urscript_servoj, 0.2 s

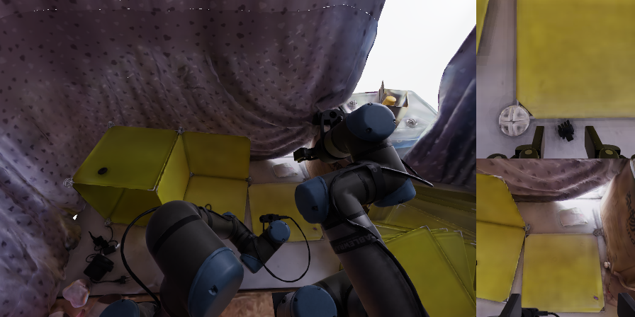R joints -72 -55 -111 -78 84 16, 378 -324 545, 47 2 -88, 1 -100 -1, 88. L joints -140 -124 -118 -20 101 -49, 296 -211 58, 25 0 -97, -1 -100 0, 41. Camera -75 -62 1094, 65 -3 -76, -6 -100 -1
servoj([-1.2577, -0.9575, -1.9393, -1.3586, 1.4600, 0.2734]) # right
rq_move(0) # right
servoj([-2.4414, -2.1593, -2.0607, -0.3512, 1.7542, -0.8588]) # left
rq_move(136) # left

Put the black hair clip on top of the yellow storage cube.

servoj([-2.4474, -2.1650, -2.0615, -0.3465, 1.7560, -0.8652]) # left
rq_move(135) # left
